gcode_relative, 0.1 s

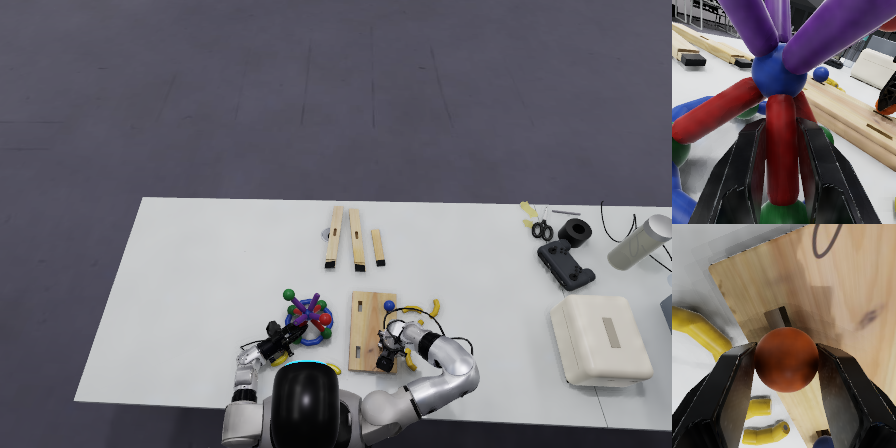R 203 -197 47, 2 0 -100, 42 91 0, 33. L 279 43 52, 57 -82 0, -78 -53 33, 17. Camera -103 -45 1184, 54 -1 -84, -1 -100 0

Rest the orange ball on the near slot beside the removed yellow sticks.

T1 G91 G1 X0.0 Y0.0 Z0.0 A0.0 B0.0 C0.0 S0.0
T2 G91 G1 X0.0 Y0.0 Z0.0 A0.0 B0.0 C0.0 S0.0
